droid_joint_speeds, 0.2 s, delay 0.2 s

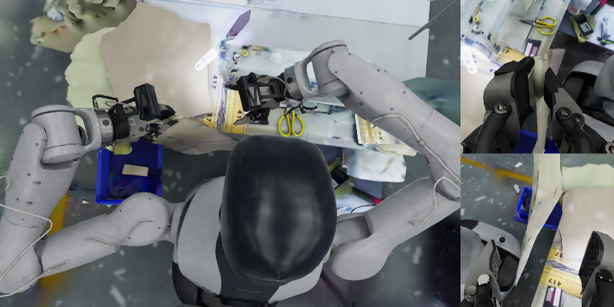R joints -131 59 156 -101 26 -50 21, 293 84 760, -32 83 -46, 93 36 0, 84. L joints -1 29 -38 -134 -44 -42 -59, 240 221 767, 34 -75 -56, -91 -41 0, 9. Camera 121 60 1516, 7 2 -100, 14 -99 -1

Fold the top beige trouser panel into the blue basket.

[-0.03, 0.06, 0.02, -0.01, -0.04, 0.07, -0.06, 0.30, 0.00, 0.00, 0.00, 0.00, 0.00, 0.00, 0.00, 1.00]
